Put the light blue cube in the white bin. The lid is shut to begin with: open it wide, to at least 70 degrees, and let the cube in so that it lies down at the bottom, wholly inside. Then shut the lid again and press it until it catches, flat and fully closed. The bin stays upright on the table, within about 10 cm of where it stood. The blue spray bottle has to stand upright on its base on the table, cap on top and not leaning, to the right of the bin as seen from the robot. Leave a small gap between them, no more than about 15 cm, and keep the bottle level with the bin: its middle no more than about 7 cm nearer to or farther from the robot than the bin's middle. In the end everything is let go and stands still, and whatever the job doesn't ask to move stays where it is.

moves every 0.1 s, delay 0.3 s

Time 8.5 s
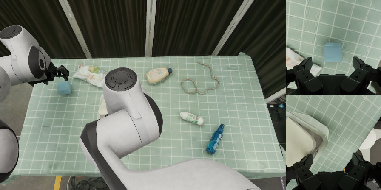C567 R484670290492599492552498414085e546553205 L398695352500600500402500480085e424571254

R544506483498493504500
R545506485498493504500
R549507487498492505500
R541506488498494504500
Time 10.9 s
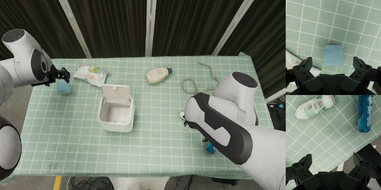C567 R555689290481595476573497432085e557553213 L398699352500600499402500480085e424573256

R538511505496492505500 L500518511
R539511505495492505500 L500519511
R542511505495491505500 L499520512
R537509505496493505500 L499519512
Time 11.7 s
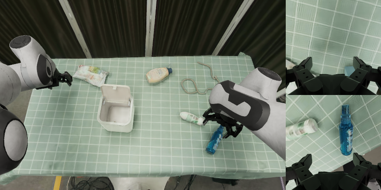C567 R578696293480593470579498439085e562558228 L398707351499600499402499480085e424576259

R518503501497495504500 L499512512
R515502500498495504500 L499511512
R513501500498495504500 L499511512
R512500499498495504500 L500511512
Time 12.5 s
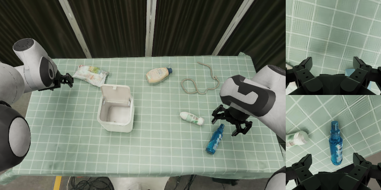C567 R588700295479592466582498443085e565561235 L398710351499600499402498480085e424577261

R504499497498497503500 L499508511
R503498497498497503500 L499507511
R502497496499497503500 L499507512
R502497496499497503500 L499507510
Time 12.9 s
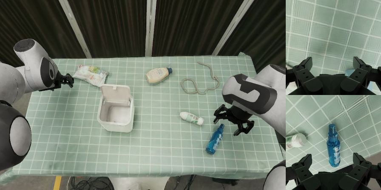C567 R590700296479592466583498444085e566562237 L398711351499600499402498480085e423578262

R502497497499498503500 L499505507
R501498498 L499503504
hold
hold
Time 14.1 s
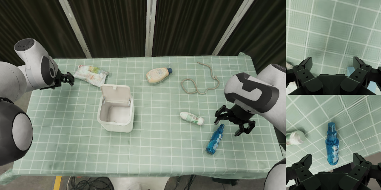C567 R590700295477590464584500446085e566563237 L397713355500600500402500481085e422580263

L501498498
L501498498
L501498498
L501499498
L501499497
L501499497
L501500497
L501500497
R499505499500500500489 L500490497
R498509497500500500489 L500480498
R496517494500500500492 L490475505
R495524491 L479473511
R495528490 L466481518
R494529488 L456491525499499501500
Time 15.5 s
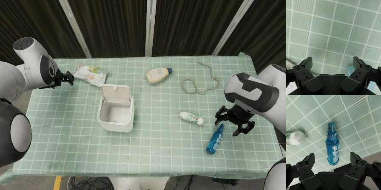C567 R590701294477590463584500446074e566563238 L398709355501600500402501481085e422579262

R496522491 L462499523
R496520492 L462506526499499502500
R497518493 L466511527
R498517493503499499500 L467513528
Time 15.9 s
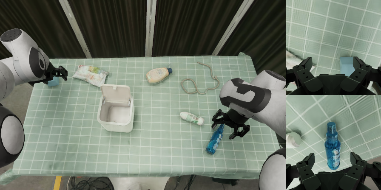C567 R588708292476590462584499445074e567565241 L390702358501600501402502479085e420578261

R499514494 L473512524
R499512494 L479517519
R499511495 L485521515
R499510495 L488523512499500501500
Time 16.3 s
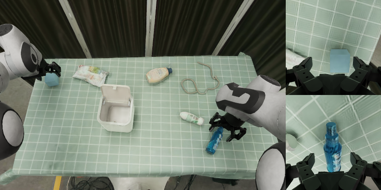C567 R587712290477590463583499445074e567566243 L383703363501600501403501478085e417582264

R499509495 L489522511
R499509495 L489520511
R499508496 L489518511
R499508496 L490517511
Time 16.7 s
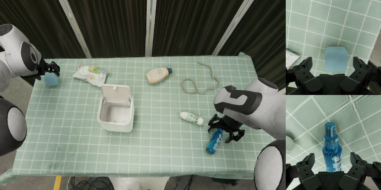C567 R586715289477590463583498445074e567567244 L381706364501600500403501478085e416586266

R500508496 L490518512
R500507496 L491516512
R500506497 L491513512
R501504498 L492511512
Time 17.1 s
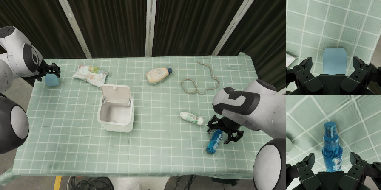C567 R586716289477590463583498445074e567567244 L380709364501600499403500477085e415587268

R501503498502498500500 L492509512
R501503498502498500500 L492509512
R501503498502498500500 L492509512
R501502498 L493509510
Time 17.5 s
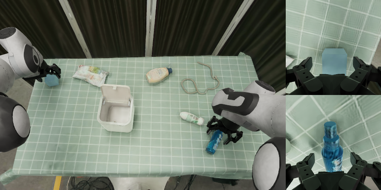C567 R585717288477590463583498445074e567568245 L380710364501600498403500477085e415589269

R500501498 L495507508
L498504505
L500501503
L501498501
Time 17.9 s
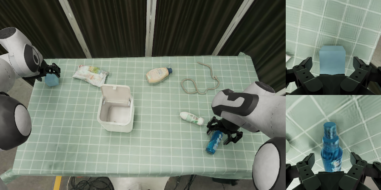C567 R586718288478590464584499446074e567568245 L378712366500600499403500477085e414591270

L501497499
L501497498
L501498497
L501498497
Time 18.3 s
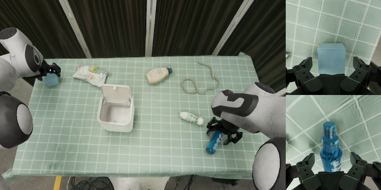C567 R586718288478590464584499446074e567568245 L378713368500600500403500478085e414592270

L501498497
L501498497
L501498497
L501498497
L501498497
L501498497
L501499497
L501499497
L501500497
L500500498
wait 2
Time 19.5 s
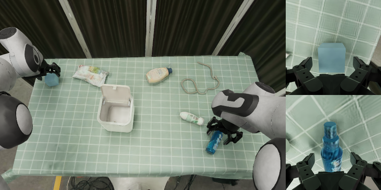C567 R586718288478591464584499446074e567567245 L378713367500600500403500478085e414592270

hold
hold
R500500500500500500460 L500500500500500500460
R500500500500500500460 L500500500500500500460
R500500500500500500460 L500500500500500500460
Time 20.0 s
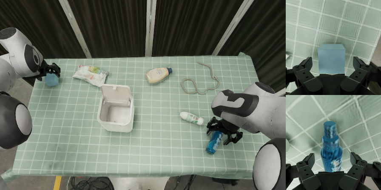C567 R586718288478591464584499446074e567567244 L378713367500600500403500478085e414591270

R500500500500500500460 L500500500500500500460
R500500500500500500460 L500500500500500500460
R500500500500500500460 L500500500500500500460
R500487500503500498461 L500500500500500500460
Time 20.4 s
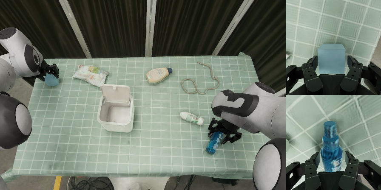C567 R586718288478591464584499446043e567567244 L378713367500600500403500478053e414591270

R500473501506501496462 L500501500500500500460
R493461504512501492462 L500489500500501500460
R486452506517501487490 L500477499500501500460
R478457507519501485490 L505464496
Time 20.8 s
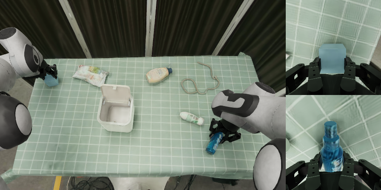C567 R586716288478591465584500446038e566565241 L378712367500600500403500478042e414591270

R471464506519501485490 L509454491499502500490
R471475504516501487490 L511456487
R472481504515502488490 L518460480498503501490
R473484506515502488490 L524466474497503501490
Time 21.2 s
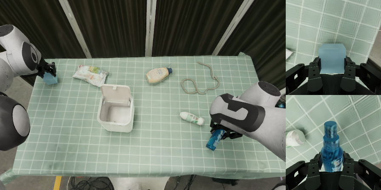C567 R582705292488598482584500445038e563558229 L379705368501600502402501478042e415587267

R476486507514502489490 L526473472497503501490
R475485509515502489490 L530475469497503501490
R473484511516502489490 L531476467498503502490
R474485511515502490490 L528478468498502502490
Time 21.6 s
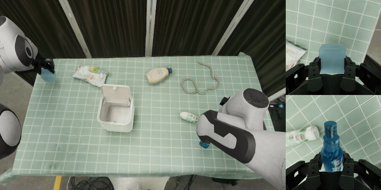C567 R574700294500600496583498445038e559554218 L384694364502600502402502481042e417579261

R472485511516502490490 L529477468498502502490
R473486511516503490490 L530477468499501503490
R477487511515503491490 L527478471
R476488512516503491490 L528478471500500503490
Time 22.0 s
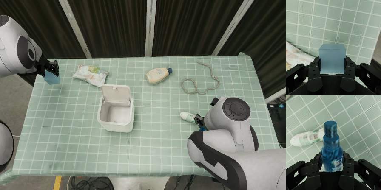C567 R566697297511599511583497445038e557553212 L394688356502600500401502486042e421571254

R476488514517503490490 L529477471500501503490
R477489514516503491490 L526478473
R475489518517503491490 L527477473501500502490
R475488521517503490490 L528476472501500502490
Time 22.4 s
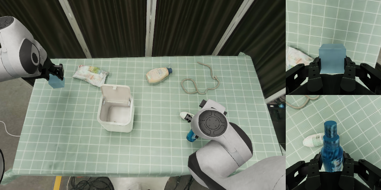C567 R559694298522594525582496444038e555553210 L403683348502600499401502489042e424565245

R479489522516503490490 L525478474500500502490
R478489523517503489490 L526477473500500503490
R475491524518503489490 L528476472500501503490
R474492524517502490490 L526477473
